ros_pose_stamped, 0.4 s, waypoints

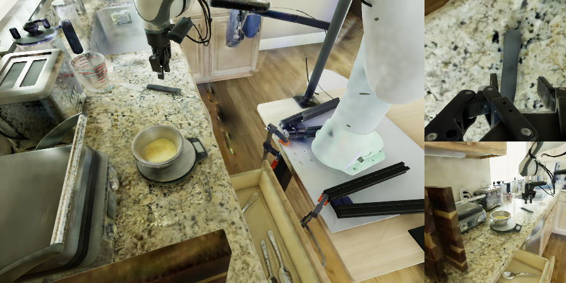R 490 -410 83, 0 0 -100, 45 89 0, 50. Camera 509 365 556, -17 -64 -75, -97 25 0
pose: {position: {x: 0.4902, y: -0.4104, z: 0.0834}, orientation: {x: -0.234, y: -0.972, z: -0.002, w: 0.002}}
gripper: {position: 0.0497}

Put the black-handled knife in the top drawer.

pose: {position: {x: 0.4898, y: -0.4123, z: 0.0306}, orientation: {x: -0.236, y: -0.972, z: -0.001, w: 0.001}}
gripper: {position: 0.0503}
